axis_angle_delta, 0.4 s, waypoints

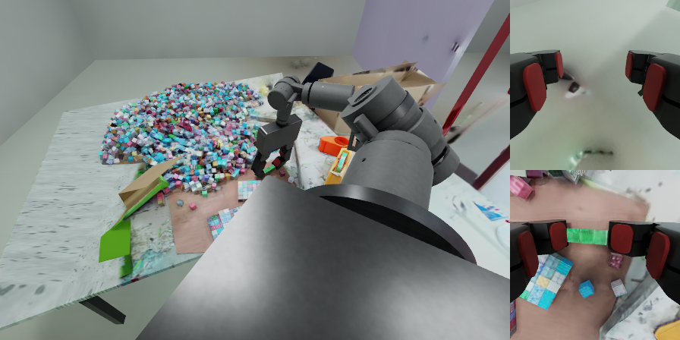R 465 -750 19, 15 -7 -99, -43 -90 0, 28. L 709 427 -12, 75 2 -67, 0 -100 -3, 106. Base. Head -59 46. Camera 106 -48 816, 37 -59 -71, -85 -53 -1

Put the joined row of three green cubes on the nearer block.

right position: 0.0 -0.1 2.3; rotation: -0.46 -0.87 0.20 0.4; gripper: 1.9
left position: 0.0 0.0 0.0; rotation: -0.04 0.22 -0.97 0.1
base: 0.0 0.0 0.0
head: 0.1 0.1
